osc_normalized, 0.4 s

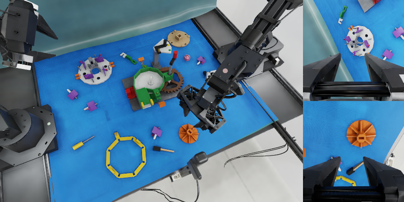R -196 -81 120, 1 6 -100, -96 -27 -3, 39. L 88 243 298, 22 -54 -81, -72 47 -51, 40. Camera -331 135 646, 42 -20 -89, -39 -92 2

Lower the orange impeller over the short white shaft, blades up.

[-0.048, -0.016, -0.138, -0.035, 0.004, 0.020, -0.26, 0.000, 0.000, 0.000, 0.000, 0.000, 0.000, -0.26]
